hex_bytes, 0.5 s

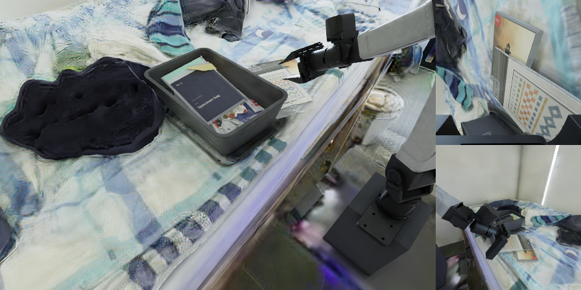R 207 488 716, -44 63 65, 32 78 -54, 45. Camera 612, 0 76 65, 100 0 0

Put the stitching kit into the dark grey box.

7FB80580480A80B80566B
